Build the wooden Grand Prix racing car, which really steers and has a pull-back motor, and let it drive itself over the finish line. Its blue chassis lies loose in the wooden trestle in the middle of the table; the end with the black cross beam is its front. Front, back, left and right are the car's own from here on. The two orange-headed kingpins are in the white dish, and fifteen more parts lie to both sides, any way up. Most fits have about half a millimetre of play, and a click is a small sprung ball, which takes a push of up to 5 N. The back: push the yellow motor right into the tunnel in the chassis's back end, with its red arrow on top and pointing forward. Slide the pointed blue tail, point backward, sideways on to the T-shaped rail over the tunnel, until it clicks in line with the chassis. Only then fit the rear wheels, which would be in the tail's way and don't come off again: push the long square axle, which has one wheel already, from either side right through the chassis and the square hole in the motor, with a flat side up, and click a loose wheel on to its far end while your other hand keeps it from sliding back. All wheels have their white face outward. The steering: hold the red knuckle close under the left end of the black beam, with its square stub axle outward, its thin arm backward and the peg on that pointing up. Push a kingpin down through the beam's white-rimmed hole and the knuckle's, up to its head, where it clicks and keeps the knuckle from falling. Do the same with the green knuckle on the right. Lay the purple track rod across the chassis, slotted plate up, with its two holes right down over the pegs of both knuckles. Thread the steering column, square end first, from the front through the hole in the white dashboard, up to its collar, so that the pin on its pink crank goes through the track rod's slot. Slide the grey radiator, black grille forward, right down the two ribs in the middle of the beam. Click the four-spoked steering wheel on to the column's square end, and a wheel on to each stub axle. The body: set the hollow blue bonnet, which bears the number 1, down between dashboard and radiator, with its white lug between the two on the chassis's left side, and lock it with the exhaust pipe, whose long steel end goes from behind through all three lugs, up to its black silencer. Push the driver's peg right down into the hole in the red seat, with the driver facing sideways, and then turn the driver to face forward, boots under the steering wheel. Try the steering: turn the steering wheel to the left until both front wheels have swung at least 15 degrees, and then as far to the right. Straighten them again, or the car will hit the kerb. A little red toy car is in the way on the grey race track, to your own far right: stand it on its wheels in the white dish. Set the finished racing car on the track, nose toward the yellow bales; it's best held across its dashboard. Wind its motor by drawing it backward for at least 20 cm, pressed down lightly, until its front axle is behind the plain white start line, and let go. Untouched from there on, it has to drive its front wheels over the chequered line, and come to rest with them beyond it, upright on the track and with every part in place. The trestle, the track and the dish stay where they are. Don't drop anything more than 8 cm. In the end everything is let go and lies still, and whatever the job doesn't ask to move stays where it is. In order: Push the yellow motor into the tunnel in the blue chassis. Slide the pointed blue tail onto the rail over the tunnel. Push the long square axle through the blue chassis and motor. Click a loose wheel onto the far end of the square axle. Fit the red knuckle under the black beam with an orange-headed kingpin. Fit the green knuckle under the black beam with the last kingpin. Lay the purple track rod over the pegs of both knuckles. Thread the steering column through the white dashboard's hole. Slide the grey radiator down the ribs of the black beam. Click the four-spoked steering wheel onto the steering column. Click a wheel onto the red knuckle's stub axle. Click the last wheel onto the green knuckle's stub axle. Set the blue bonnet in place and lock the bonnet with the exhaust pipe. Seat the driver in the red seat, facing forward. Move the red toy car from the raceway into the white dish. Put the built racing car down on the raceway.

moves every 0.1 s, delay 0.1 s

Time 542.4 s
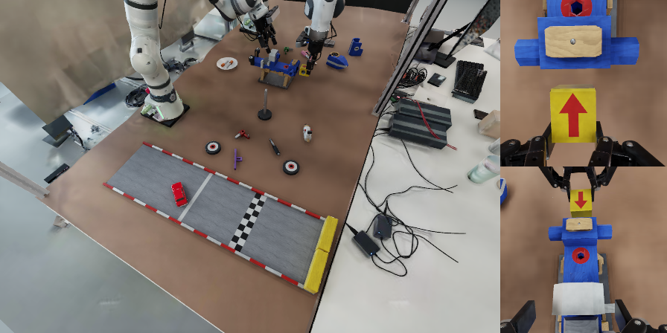C556 R528672562545587480458501409088e424556503 L579689538498600500542501591045e553594652

R498500498
R499499499
R499498499
R499498499
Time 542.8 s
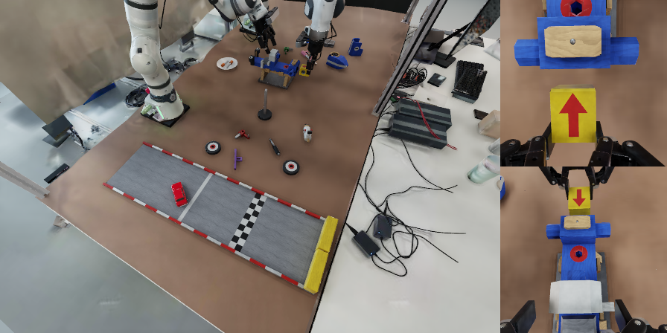C556 R527673562545587479458500409088e424555503 L579689538498600500542500591045e553594653

R499498499
R499498500
R500498500
hold
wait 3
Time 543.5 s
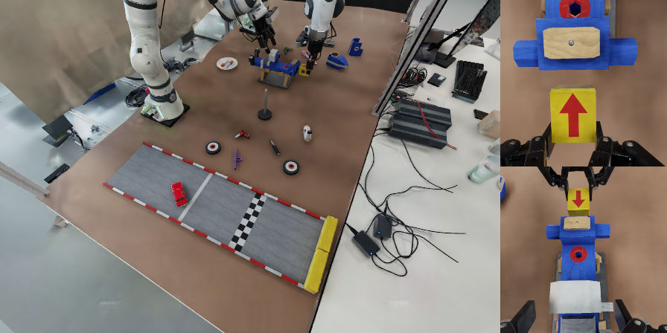C556 R527672562545587479458500409088e424555503 L579689539498600501542500591045e553594653

hold
hold
R501505500 L497502500
R502509500 L495503501501500501490
R503513500499500500500 L493503502501500502490
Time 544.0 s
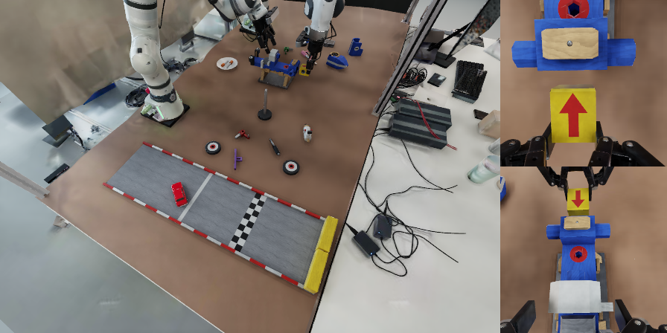C556 R527672562545587480459500409088e424555503 L579689539498600501542500591045e553594653

R504516501 L492503502
R506519502 L492504503501500503490
R508520502 L491503504502500503490
R508516503 L493502503
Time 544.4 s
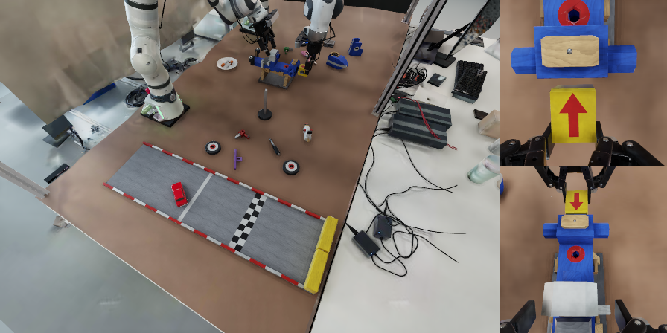C556 R528676560545587479460498408088e425556503 L577690540496600502542500591045e553594653

R509515504502502499500 L494501502
R510513505502503499500 L494500501
R510513505502503499500 L494500501
R509511506 L494499501
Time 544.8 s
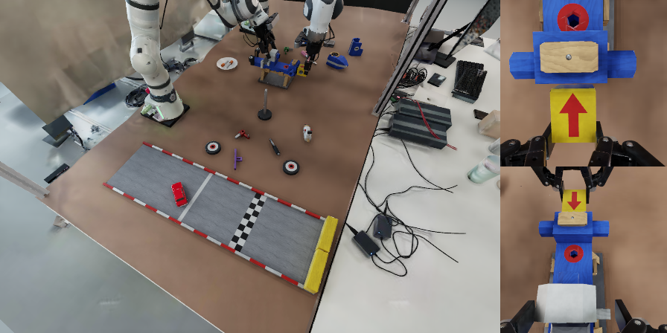C556 R528678559545587479460499408088e427557503 L576691541496600503542499591045e553594653

R509509507 L495499501
R509506508 L496498500
R508505508 L496498500
R508504508 L496498499
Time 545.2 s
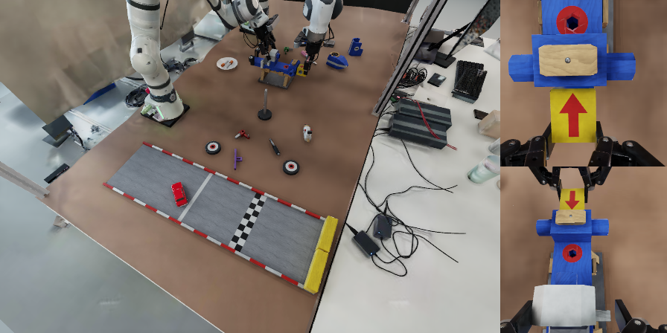C556 R529680559545587479459499409088e428558503 L576691541495600503542499591045e553593653

R508505507501502499460 L497499500
R507505506501501500460 L498499500
R505504504500501500460
R503502502500501500460
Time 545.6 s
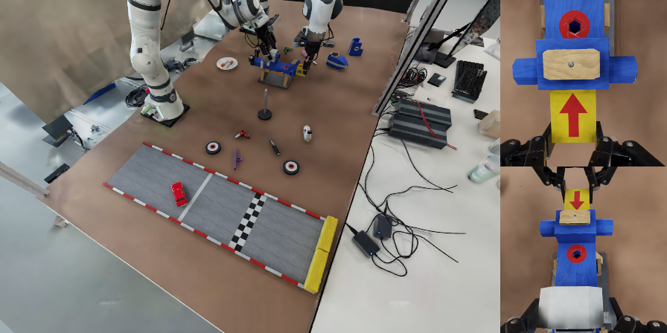C556 R530681561545587480459501409067e429559504 L575690541495600503542500591045e553593653

R501500499499501500460
R500500498499501500460
R500500498499501500460
R500500498499501500460
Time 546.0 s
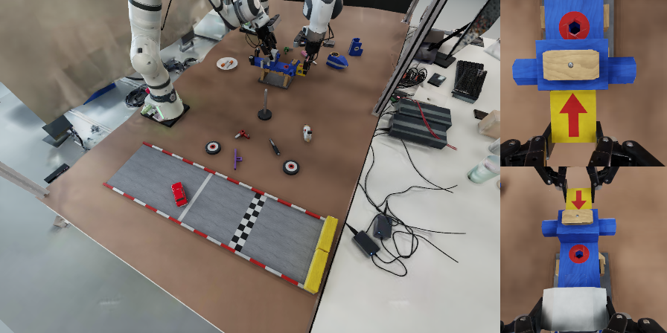C556 R531681561546587480459501409066e430559504 L575690541494600503542500591045e553593653

hold
hold
hold
hold
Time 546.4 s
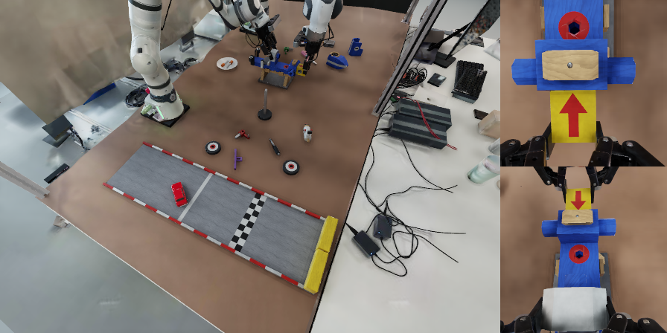C556 R531681561545587479458500409066e430559504 L575690541494600503542500591045e553593653

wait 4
R500504498
R500507498
R500509498
R500509498
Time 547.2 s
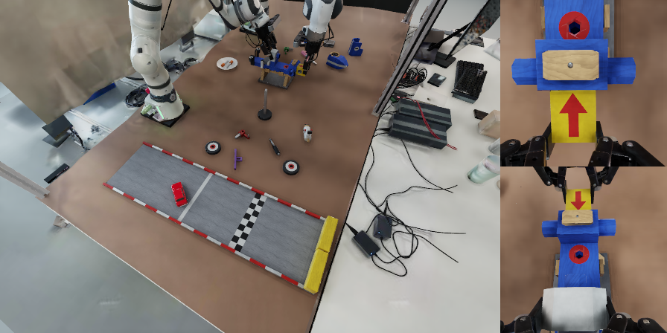C556 R531680561546586479458500409066e430559504 L575690541494600503542500591045e553593653

R500509498
R500509498
R500509498
R500509498
R500509498
R500509498
R500509498
R500509498 L501501499499500499490
R500509498 L502501498
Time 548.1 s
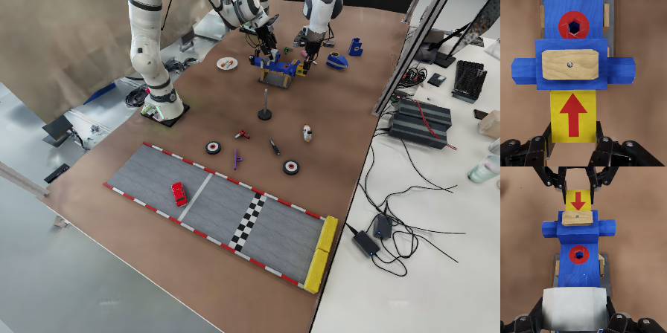C556 R531680561546586478458500409066e430559504 L575690541495600503542499591045e553593653

R500509498 L503501497498500499490
R500509498 L503501496497501498490
R500509498 L501501497497500499490
R500509498 L498501498
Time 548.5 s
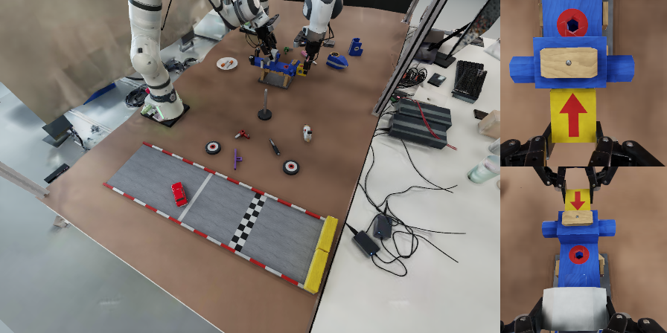C556 R531680561546586478458500409066e430559504 L576690541496600503542499591045e553593653

R500509498 L498501498
R500509498 L498501499
R500509498
R500509498
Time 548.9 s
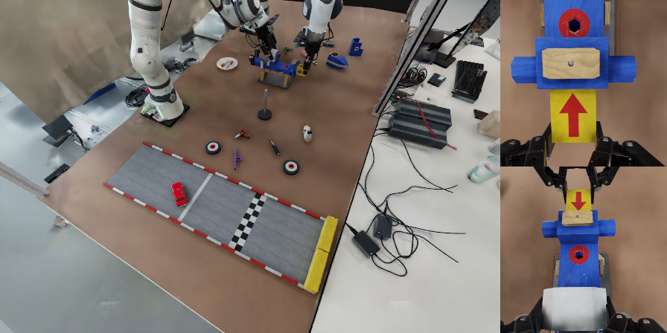C556 R531680561546586478458500409066e430559504 L575690541496600503542499591045e553593653

R500509498
R500509498
R500509498
R500509498 L501498502
R500509498 L501497503
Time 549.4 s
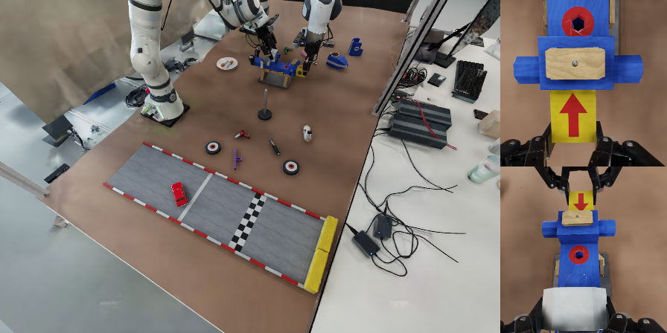C556 R531680561546586478458500409066e430559504 L575691540496600501542501591045e553593653

R500509498 L501496503
R500509498 L500497502
R500509498 L500498501
R500509498
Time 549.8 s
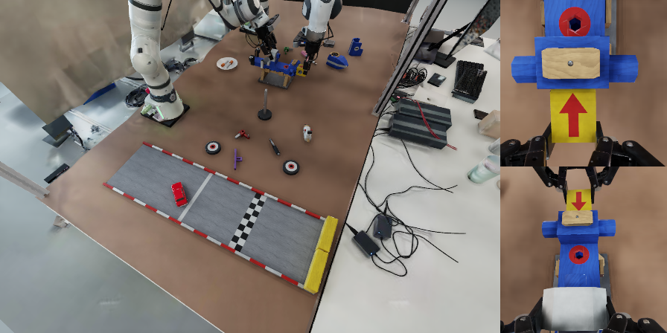C556 R531680561546586478458500409066e430559504 L575690541496600500542501591045e553592654

R500509498
R500509498
R500509498
R500509498 L498501500
R500509498 L496502501
R500509498 L492502502
R500509498 L489502503500501500490
R500509498 L489500504
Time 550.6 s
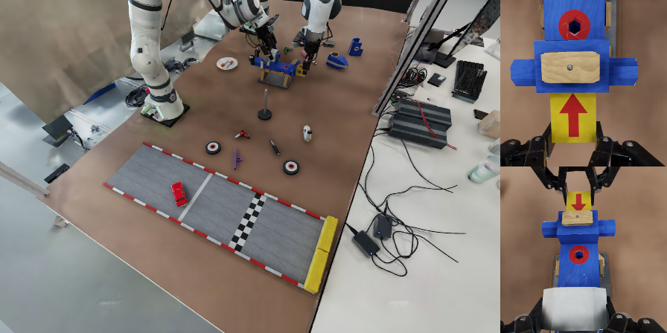C556 R531680561546586478458500409066e430559504 L574690541497600500542501591045e553591654

R500509498 L485501505501499501490
R500509498 L482503506502498502490
R500509498 L481504507503497503490
R500509498 L478504507504499505490
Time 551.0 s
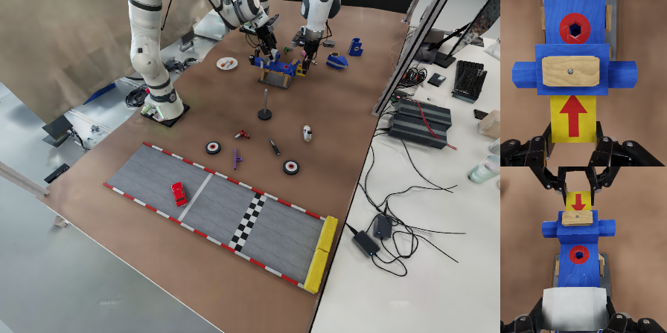C556 R531680561546586478458500409066e430559504 L574690541497600500541501591045e553590655

R500509498 L475504508504500507490
R501508497 L472504509504503506490
R503507496 L469504511504505506490
R504507495 L467505512503506504490
R505506494 L464505513502506502490
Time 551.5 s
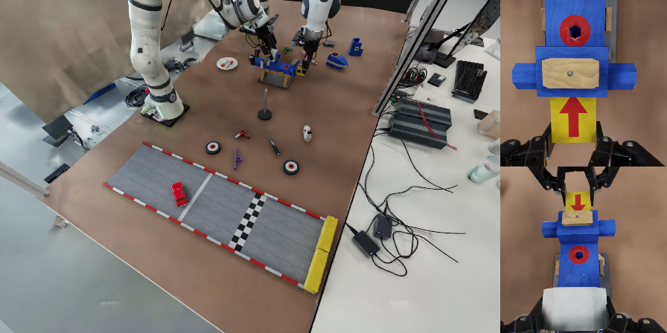C556 R531680561546586478458500409066e430559504 L574690542497600500541501591045e553589655

R505506494 L464505513502505502490
R505506494 L461505515503503503490
R505506494 L459506516504501504490
R505506494 L458506516505500504490
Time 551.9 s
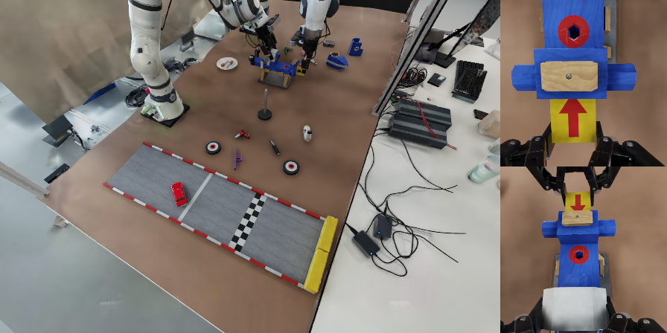C556 R531680561546586478458500409066e430559504 L573689542500600498542502591045e553587656

R505506494 L458506517505501506490
R500500500500500500490 L500500500500500500490
L500500500
hold
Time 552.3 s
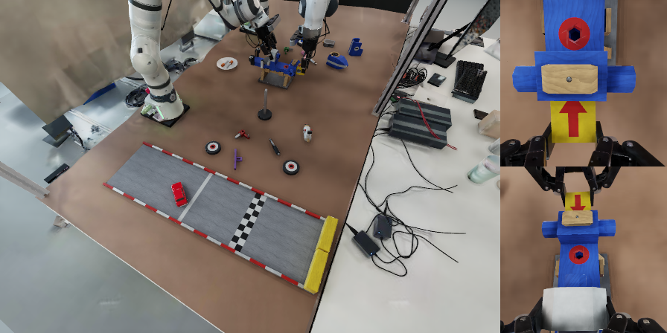C556 R531680561546586478458500409066e430559504 L573689542500600497542502591045e552586657

hold
R500505499 L496502501
R500509498501500502490 L492503502502501501490
R500509498 L487504504503499503490
R500509498 L483505505504497506490
R500509498 L483506505505497506490
R500509498 L480506506506498509490
R500509498 L477507506508500512490
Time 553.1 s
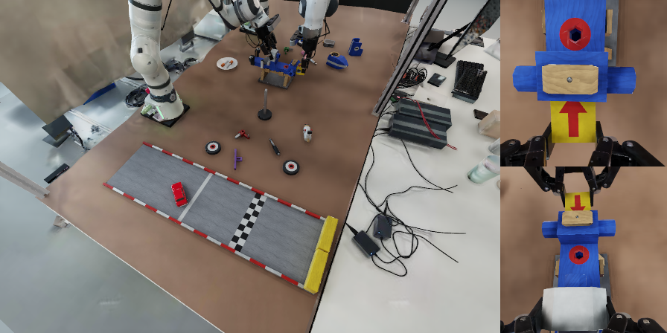C556 R531680561546586478458500409066e430559504 L573689542500600497540502592045e553587657

R500509498 L475508507509501514490
R501508497 L475507506509504513490
R503508496501500501490 L476506505508507512490
R504507495 L478505504506509508490
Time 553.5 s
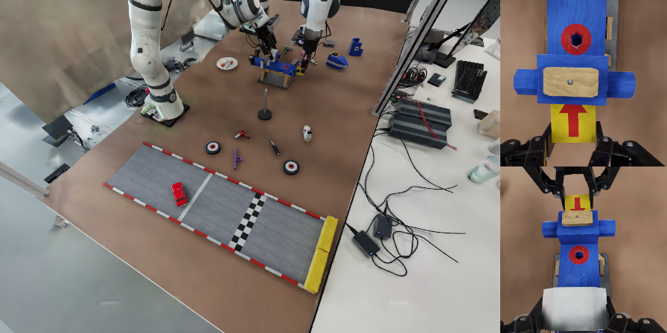C556 R531680561546586478458500409066e430559504 L572690543494600501540502592045e553589656

R505507494 L479505504504509506490
R505507494 L481504504503507502490
R505507494 L484504504502504500490
R505507494 L485504504501500499490
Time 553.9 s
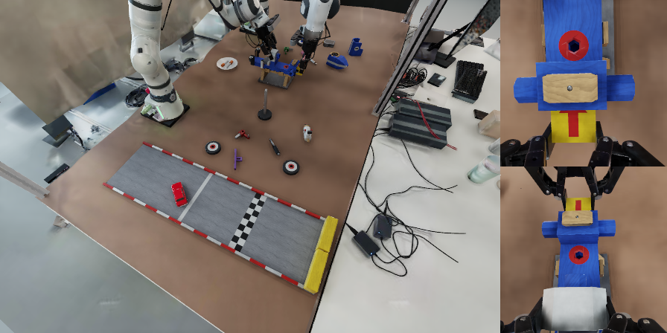C556 R531680561546586478458500409066e430559504 L570690543493600502544502590045e553589655

R505507494 L487504503501497498490
R505507494 L487504503502497501490
R505507494 L487504503503496503490
R505507494 L487504503503499504490
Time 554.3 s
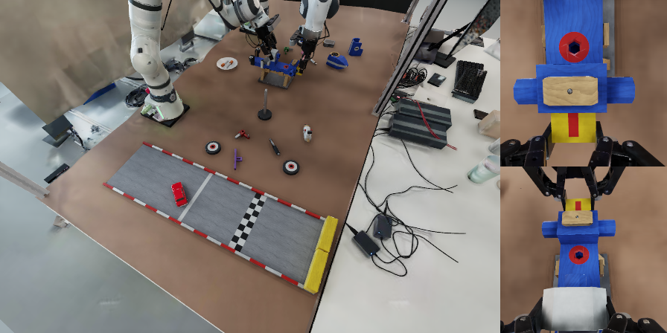C556 R531680561546586478458500409066e430559504 L570690543494600502543501590045e553589656

R505507494 L487504503503501504490
R505507494 L487504503503501504490
R505507494 L487504503503501504490
R505507494 L487504503503501504490
R505507494 L487504503503501504490
R505507494 L487504503503501504490
R505507494 L487504503503501504490
R505507494 L487504503503501504490
R505507494 L487504503503501504490
R503508496 L484504504502501502490
R500509498 L481504505502501501490
R500509498 L481504505
R500509498 L478504507502499501490
R500509498 L476503508502497501490
R500509498 L476503508502497501490
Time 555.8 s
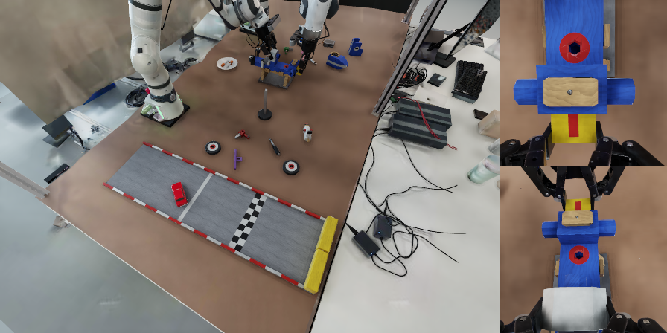C556 R531680561546586478457500410066e430559504 L570690543494600501542501591045e553588656

R501508497 L476503508503498503490
R503508496 L476503508504499506490
R504507495 L476503508505501507490
R505506494 L476503508505504508490
R505507494 L476503508505506506490
R505507494 L476503508504508505490
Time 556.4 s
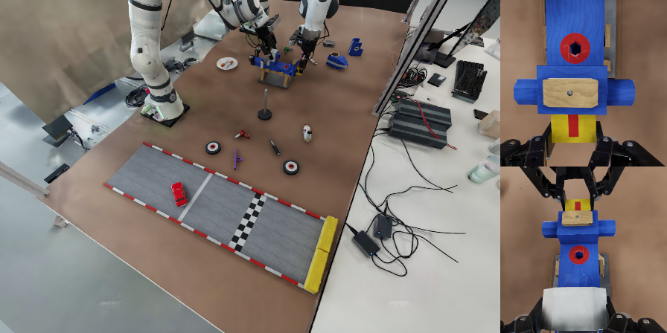C556 R531680561546586478457500410066e430559504 L570690543494600501542502591045e553588656

R505507494 L476503508503506502490
R505506494 L477504508502505500490
R505506494 L477504508502502500490
R505506494 L477504508502500501490
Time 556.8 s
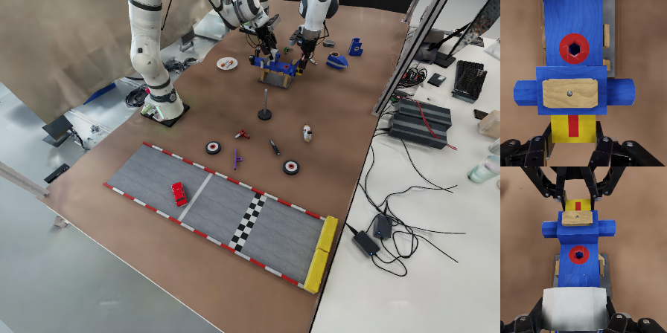C556 R531680561546586478457500410066e430559504 L569690543494600501544502590045e553588656

R505507494 L477503508503500503490
R505507494 L477504508504500504490
R505507494 L477504508504500504490
R505507494 L477503508504500504490
R505506494 L477503508504500504490
R505506494 L477503508504500504490
R505507494 L477503508504500504490
R505506494 L477503508504500504490
R505507494 L477503508504500504490
R505507494 L477503508504500504490
R503508496 L473504509504501503490
R500509498 L470504510503501502490
R500509498 L470504511503501502490
R502508497 L470505511503499502490
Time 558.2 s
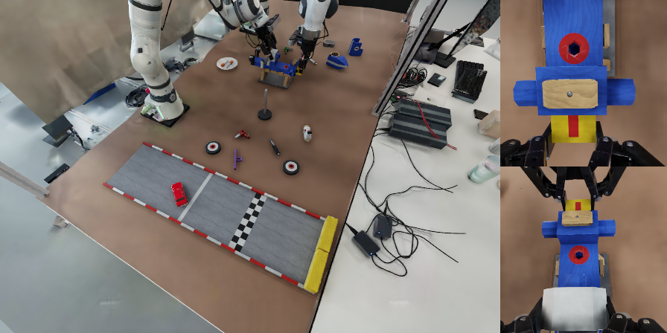C556 R531680561546586478457500410066e430559504 L569690543495600501544502590045e553588656

R504507495 L470505511504497502490
R505507494 L470505511504497503490
R507506492500500501490 L469504510505497505490
R510505490 L469504510506498507490
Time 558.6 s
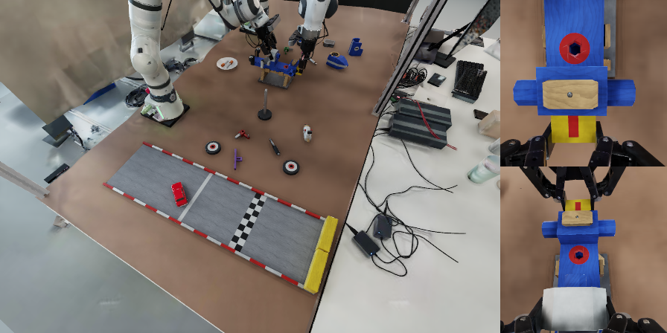C556 R531680561546586478457500410066e430559504 L569690543495600500542502591045e553587656

R510505490 L469504510506499508490
R510505490 L469504510506501509490
R510505490 L469504510507504509490
R510504490 L470504510506506507490
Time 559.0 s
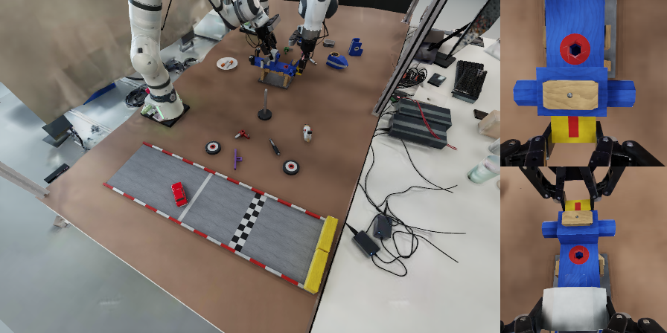C556 R531680561546586478457500410066e430559504 L569690543495600501542502591045e553587656

R510505490 L470504510505508505490
R510504490 L479503506502505502490
R510504491 L484503504501502500490
R510504491 L484503504501501501490
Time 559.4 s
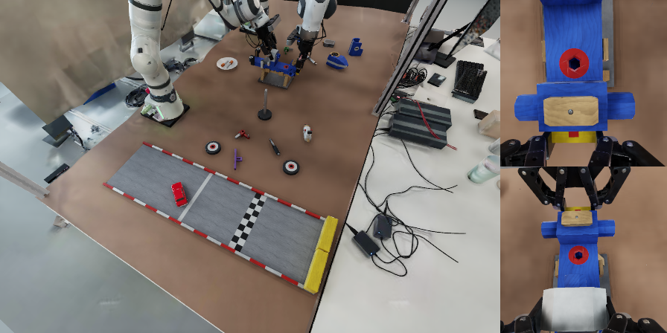C556 R531681561546586478457500410066e430559504 L566690545492600503544501590045e553587656

R510504491 L483503504502500502490
R510504491 L483503504
R510504491 L484503504
R510504491 L484503504
R510504491 L484503504
R510504491 L484503504
R510504491 L484503504
R510504491 L484503504
R510504491 L484503504
R505502495 L492502502501500501490
R500500500500500500490 L500500500500500500490
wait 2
R500500500500500500517 L500500500500500500514
R500500500500500500517 L500500500500500500511
R500500500500500500517 L500500500500500500511
R499500501500499500511 L500500500500500500505
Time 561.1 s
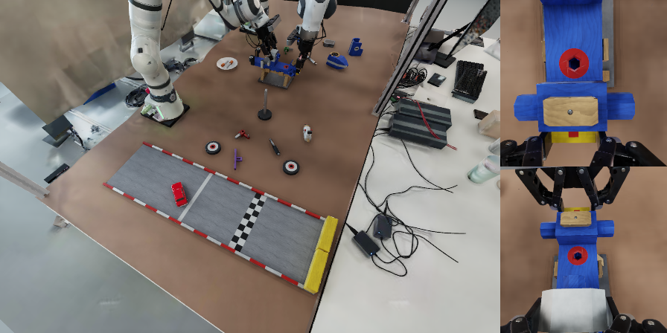C556 R531681560546586477456500410079e430559504 L566690545492600503544500590056e553587656

R498498503
R498497504
R498497504
R499497502
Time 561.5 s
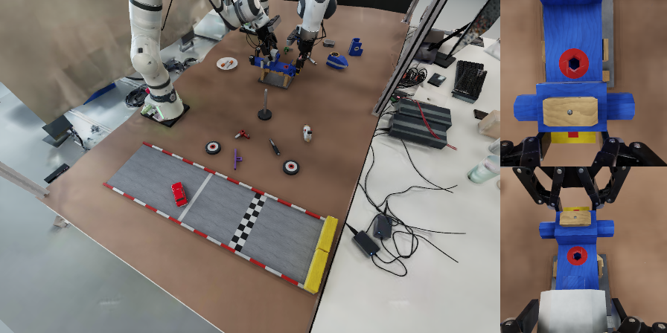C556 R531681561546586478457500410082e431560505 L566690545492600503544500590055e553587656

R499498500
R499498499
R499498499
R499498499
R499498499
hold
R491485503 L501482499
